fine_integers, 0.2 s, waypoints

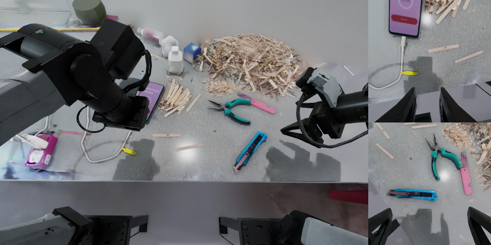R 264 -264 168, 28 45 -85, 80 -59 -6, 98. L 248 125 160, 16 -9 -98, -17 -98 6, 32. Camera 58 3 547, 44 1 -90, 1 -100 0
26446,-26381,16815,-24776,-12226,-6739,9820,24831,12476,15990,30485,-2466,2579,3178

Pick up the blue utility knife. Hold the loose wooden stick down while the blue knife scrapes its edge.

25822,-24472,12988,-21099,-16065,-6605,9820,24360,7764,11583,30418,-2142,1333,1281
